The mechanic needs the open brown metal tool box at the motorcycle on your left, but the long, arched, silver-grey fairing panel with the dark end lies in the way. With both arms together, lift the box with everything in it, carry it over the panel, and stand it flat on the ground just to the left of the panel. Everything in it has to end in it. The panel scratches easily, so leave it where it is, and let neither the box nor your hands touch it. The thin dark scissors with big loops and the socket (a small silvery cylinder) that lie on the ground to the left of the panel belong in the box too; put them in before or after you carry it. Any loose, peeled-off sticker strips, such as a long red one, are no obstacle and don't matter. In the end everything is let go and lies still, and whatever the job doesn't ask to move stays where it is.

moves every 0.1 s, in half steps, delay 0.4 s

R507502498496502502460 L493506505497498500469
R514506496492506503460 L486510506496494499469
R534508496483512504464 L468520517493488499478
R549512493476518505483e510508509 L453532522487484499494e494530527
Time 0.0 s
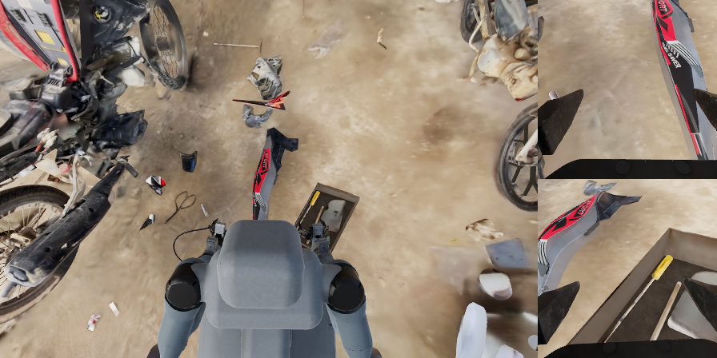C567 R549827336487556582599503514102e577753191 L450827335515557580599497483102e418752192

R565510494471524508494e515516519 L434540534484476499500e494544543
R572514489465524509500 L425548540482474499500
R579510493465526509500 L421552545480472498500
R580512495465528509500e634496573 L417552546479470500500
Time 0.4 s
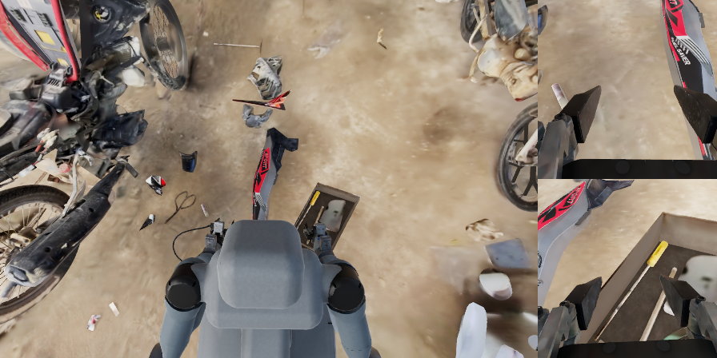C567 R552830334489563577599506509061e576753191 L447830336513560579599496487072e420755193

R580514495465524506500 L416552548479470500500e495558580
R580522486461524508500e648466599 L419552548480468498500e484552589
R584524487461526508500e621468599 L424556542479470500500
R590522490459526506500e591474593 L437560537477470498500
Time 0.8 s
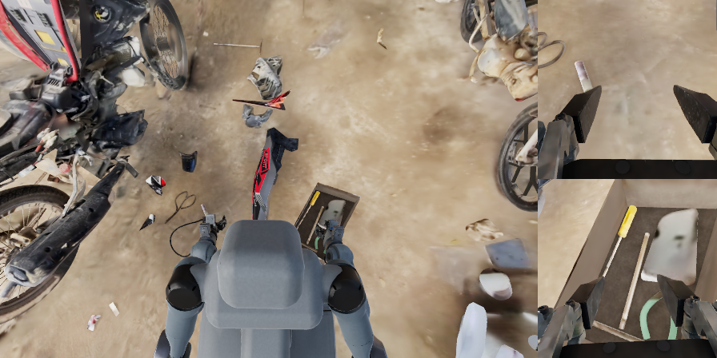C567 R566835330496581559598514487056e580758196 L433840343500571570600494506071e422765202

R579518493466522504500 L452560529482476499500e460522585
R569516498472520504500 L468560520486482501500
R545512498482514505500e545470552 L489548506490488499500
R536506503489508501500e547458543 L499532501493492499500e482502529
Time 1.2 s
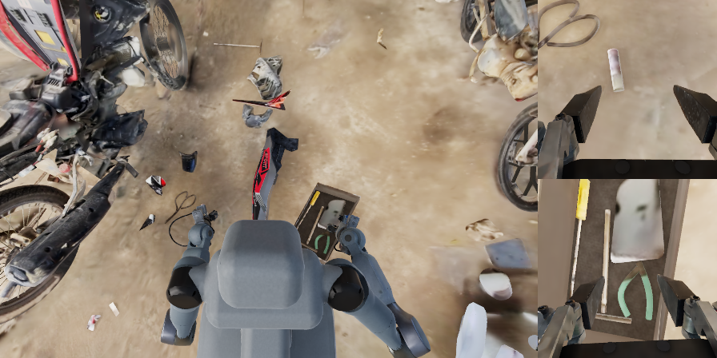C567 R582840325498595531591514462056e610751216 L415854351485583553594496533071e422777221

R514506496494504500500 L500514500e471494517
R504504498 L499504501
R498502496
hold
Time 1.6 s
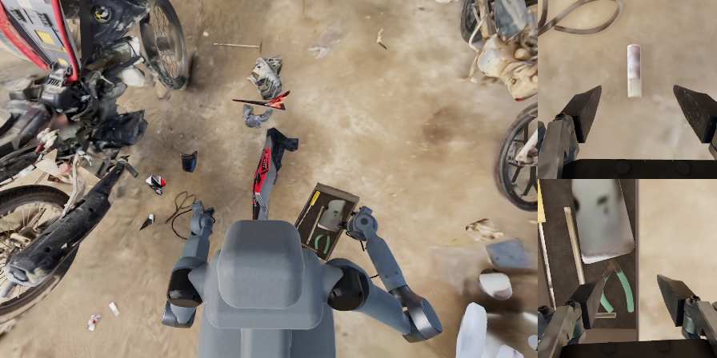C567 R594842324497599514585510449056e619748228 L410864355479588543589499545071e419781233

hold
hold
hold
L496512507500500500480
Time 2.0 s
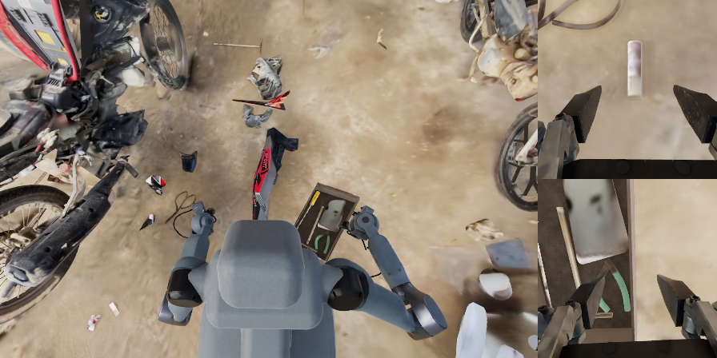C567 R595843324497599512585509448056e622745230 L409865355478588542589500545071e416780235

L494524513500500500480
L485546522500502500486e459494539
L480564531e453492555
L478558524
L491544516
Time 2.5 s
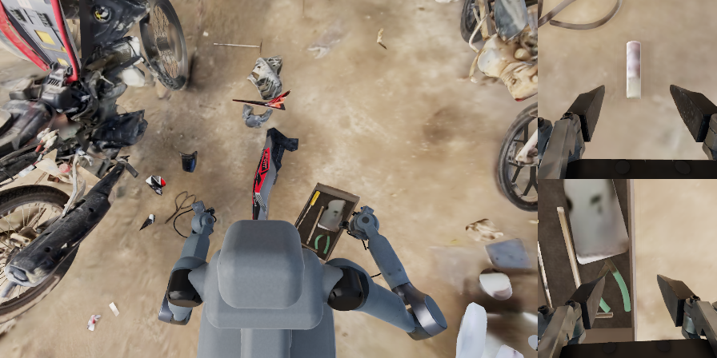C567 R595843324497599512585509448056e622745230 L409866356479588542589500546059e415780236

L492528512
L493522507e477492525
L499512504e477490517
L494504500
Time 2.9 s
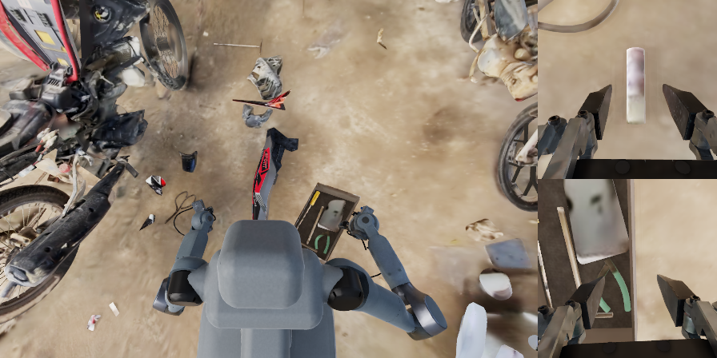C567 R595843324497599512585509447056e622745230 L406877361479588542589499545051e409780244

hold
hold
hold
hold
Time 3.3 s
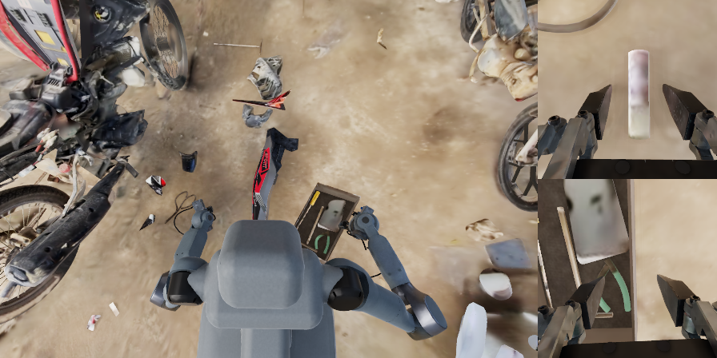C567 R595843324497599512585509447056e622745230 L405880362479588542589500545051e407779248

L501500501500500500460
L501500501500500500460
L501500499500500500462
L501500499500500500480
L501500499500500500482
L501500499500500500482
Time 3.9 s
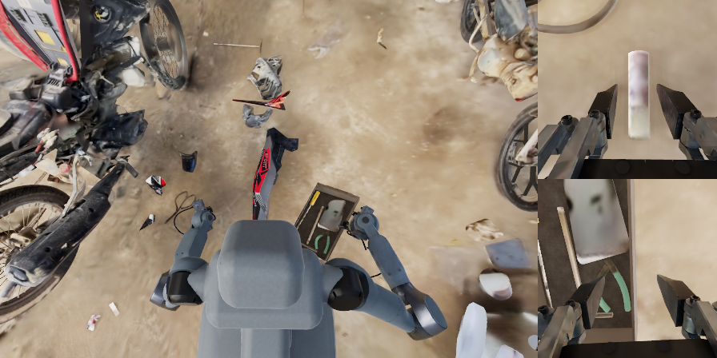C567 R595843324497599512585509447056e622745230 L405880363479588542589500545039e407779248

L501500499500500500482
L501488499
L501476499
L500450503
L496430504e462478495
L498438509e453474501
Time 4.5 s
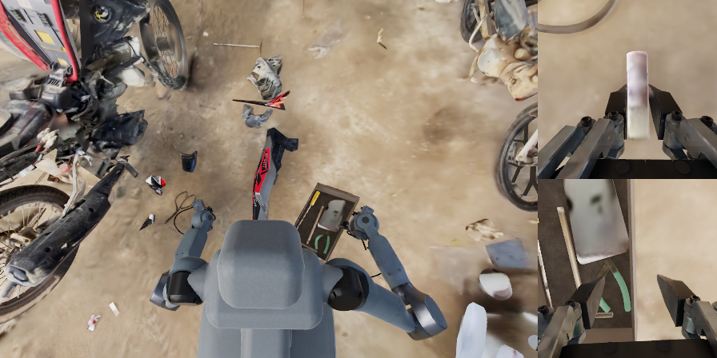C567 R595843324497599512585509447056e622745230 L405880363479588542589500545020e407779248

L499454507
L507480501
L501492501e492494503
Le492496506
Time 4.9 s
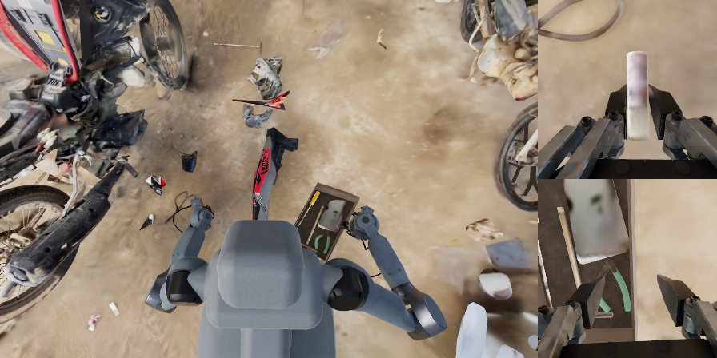C567 R595843324497599512585509447056e622745230 L405871362479588542589500546020e403777246

hold
L502498504
L499498504
hold
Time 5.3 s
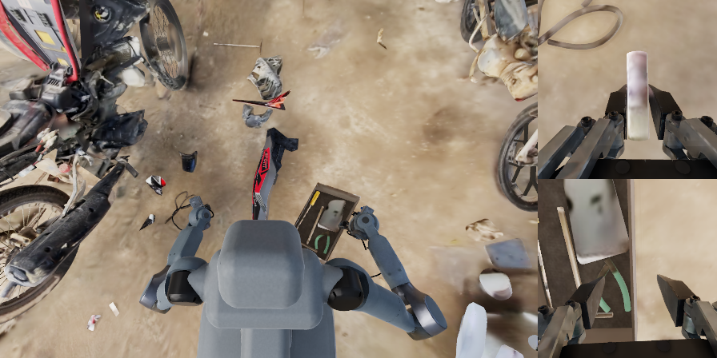C567 R595843324497599512585509447056e622745230 L406867362479588542589500545020e399775246

hold
hold
L507490501500504500490
L514480499500510500490
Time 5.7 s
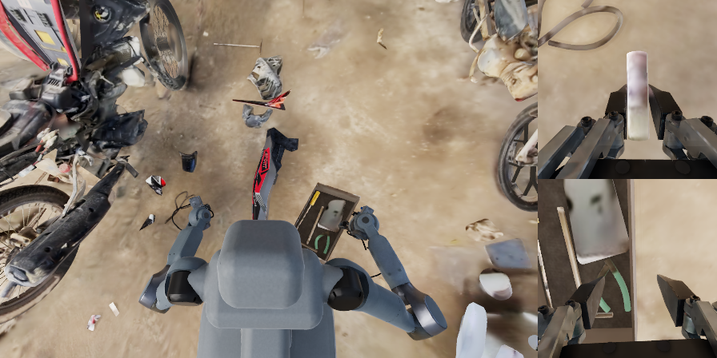C567 R595843324497599512585509447056e622745230 L405867362479588542589500545020e399774246

L535458497501526499490e442458501
L551442492501536499490e417436505
L565424491503546500490
L582420488501552499490
L586426486501554499490
L589434489503554497490e431420540
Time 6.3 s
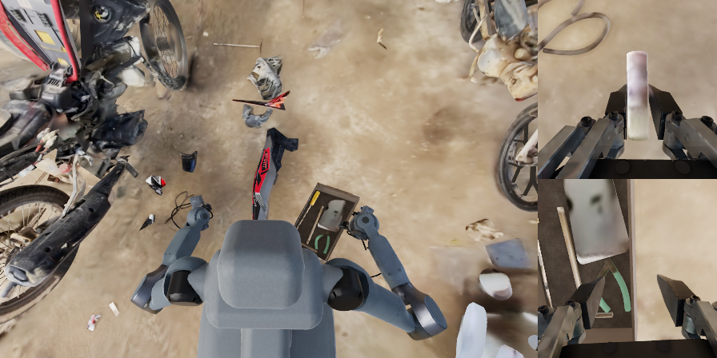C567 R595843324497599512585509447056e622745230 L409861362484588545594499534020e392769247

L593450487503554497490e442426552
L596458487503554500490
L605474482501552499490
L611482485501552499490e490484556
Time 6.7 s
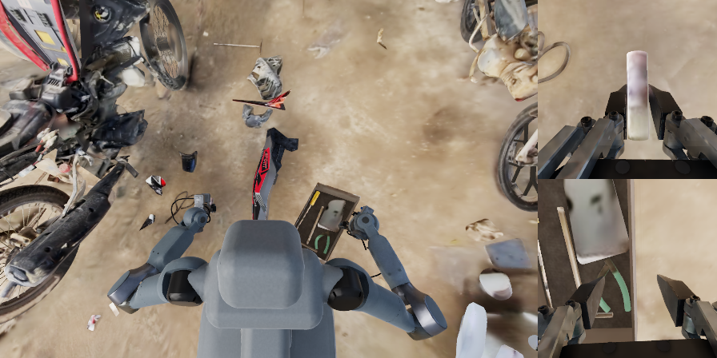C567 R595843324497599512585509447056e622745230 L423847360500588548600498502020e379757248

L611492485501552499490e497490565
L611496485503554500490
L611500485503552500490
L614500485501550499490
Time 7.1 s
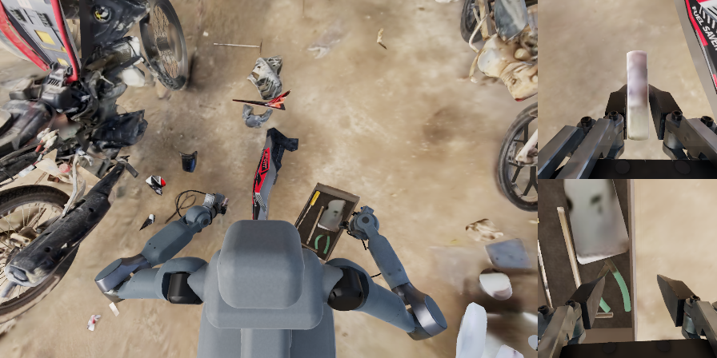C567 R595843324497599512585509447056e622745230 L443839357520587545593497464020e371747257

L610500486501552499490
L608500488503552500490
L608502488503552500490
L611500488501552499490
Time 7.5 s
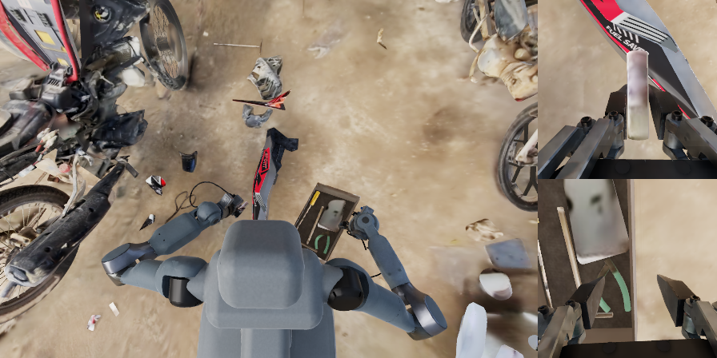C567 R595843324497599512585509447056e622745230 L469838353539586534569497428020e373747272

L609500491503550497490
L606502491504550498490
L606504488503552500490e579488607
L607502489503552500490e592482607
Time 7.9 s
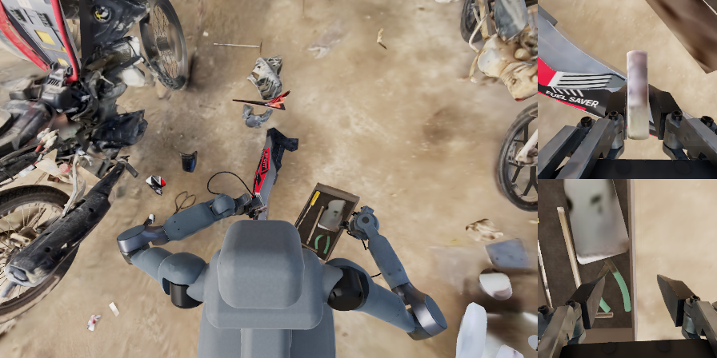C567 R595843324497599512585509447056e622745230 L493838349550585517536497407020e381749290

L602504495506550503490
L603508494504550501490
L600518494501528501490
L592530500503506503490
